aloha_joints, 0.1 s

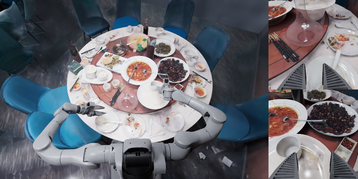R joints -1 -69 -81 -121 120 -21 -63, 624 -255 215, 65 -7 -76, -10 -100 1, 85. L joints 77 88 18 -97 -45 -3 -53, 445 272 142, 25 -68 -69, -95 -30 -5, 43. Camera -164 17 1430, 54 -1 -84, -3 -100 0
[1.336, 1.541, 0.318, -1.692, -0.789, -0.048, -0.922, 0.36, -0.023, -1.210, -1.413, -2.109, 2.095, -0.364, -1.101, 0.71]

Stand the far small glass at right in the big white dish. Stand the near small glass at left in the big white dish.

[1.825, 1.530, -0.155, -1.722, -0.854, 0.087, -0.813, 0.47, 0.303, -1.248, -1.780, -2.135, 2.160, -0.181, -1.107, 0.64]
